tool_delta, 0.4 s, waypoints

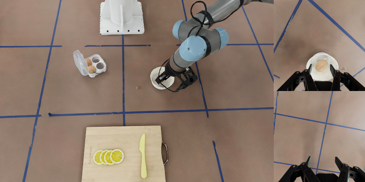R -818 614 393, -3 100 5, -98 -2 -20, 87. L 171 750 425, -12 98 17, -78 2 -63, 70. Camera 799, 4 91 42, 100 -5 0

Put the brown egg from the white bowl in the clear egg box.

L496509497524474573485
